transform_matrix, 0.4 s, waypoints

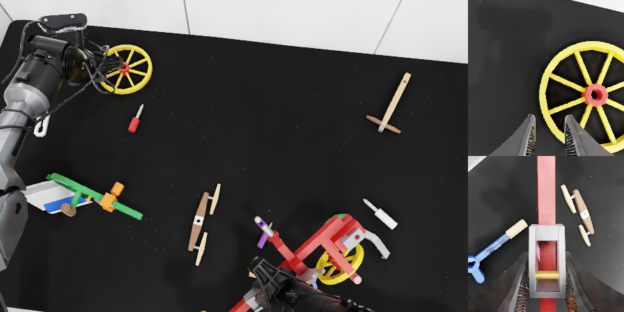R 152 -49 172, 27 37 -89, 56 69 46, 23. L 546 311 61, 47 8 -88, 22 -98 3, 21. Camera 103 -8 800, 36 3 -93, 9 -100 0
right matrix: -0.786 0.557 0.267 0.152 0.617 0.693 0.372 -0.049 0.022 0.458 -0.889 0.172; gripper: 0.023
left matrix: 0.857 0.218 0.466 0.546 0.206 -0.975 0.078 0.311 0.471 0.029 -0.881 0.061; gripper: 0.021

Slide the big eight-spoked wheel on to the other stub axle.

right matrix: -0.824 0.509 0.250 0.145 0.567 0.738 0.365 -0.049 0.001 0.443 -0.897 0.165; gripper: 0.000
left matrix: 0.853 0.185 0.487 0.556 0.162 -0.983 0.090 0.316 0.496 0.002 -0.869 0.058; gripper: 0.020
